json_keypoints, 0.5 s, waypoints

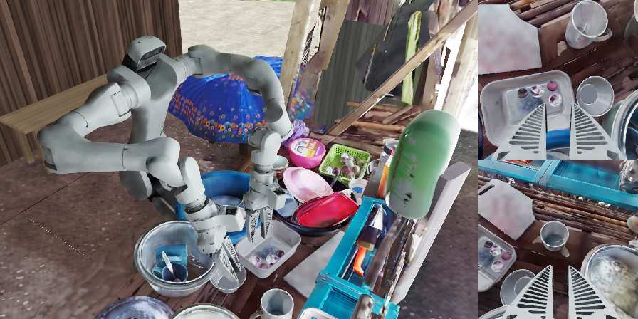R 413 -348 203, 41 8 -91, 31 -95 6, 27. L 370 -138 140, 6 -20 -98, -39 -91 16, 45. Base. Camera 803 -963 1080, -43 70 -56, 85 52 0
{"right": {"points": [363.9, -357.3, 312.1, 405.8, -325.8, 201.6, 420.6, -370.6, 204.6]}, "left": {"points": [362.4, -114.6, 257.5, 357.3, -167.8, 145.3, 382.4, -109.1, 135.0]}, "base": [0.0, 0.0, 0.000]}

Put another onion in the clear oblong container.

{"right": {"points": [363.9, -357.4, 312.4, 405.6, -325.8, 201.8, 420.5, -371.1, 204.8]}, "left": {"points": [378.7, -31.5, 343.2, 382.9, -78.3, 229.1, 404.0, -25.0, 222.6]}, "base": [0.0, 0.1, 0.000]}
